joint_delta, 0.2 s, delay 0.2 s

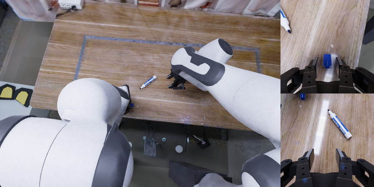R joints 43 14 -23 -132 49 139 -162, 476 -12 117, -7 41 -91, 99 16 0, 40. L joints -21 8 14 -157 -79 154 99, 364 186 34, 10 -41 -90, -97 -25 0, 32. Camera 148 108 934, 30 3 -95, 9 -100 0

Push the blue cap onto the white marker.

R490500511499501503500500 L502527496512463499537501
